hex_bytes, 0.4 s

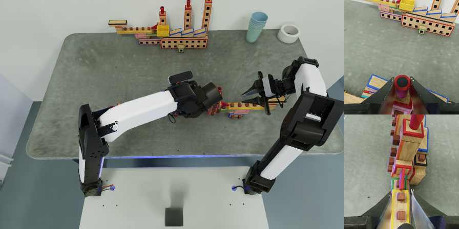R 272 670 434, -77 63 9, -3 -18 98, 21. L 21 593 443, -18 52 84, 96 -9 26, 18. Camera 823, -1 88 48, 100 1 0

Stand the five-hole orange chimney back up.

800800800800800800C1E7EA89B7DF8588398BCFFF
